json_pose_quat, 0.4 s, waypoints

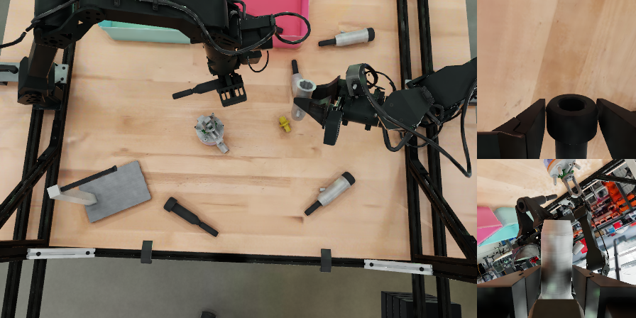R -50 -133 215, 27 92 -28, -80 37 48, 30. L 34 18 83, -5 -10 -99, -95 -29 7, 34. Camera -309 -16 884, 20 0 -98, 4 -100 0
{"right": {"position": [-0.050, -0.133, 0.215], "rotation": [0.372, -0.299, 0.741, 0.472], "gripper": 0.030}, "left": {"position": [0.034, 0.018, 0.083], "rotation": [0.053, 0.803, -0.594, 0.010], "gripper": 0.034}}

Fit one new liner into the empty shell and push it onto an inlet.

{"right": {"position": [-0.051, -0.133, 0.215], "rotation": [0.373, -0.299, 0.741, 0.471], "gripper": 0.000}, "left": {"position": [0.034, 0.019, 0.089], "rotation": [0.053, 0.807, -0.588, 0.013], "gripper": 0.000}}
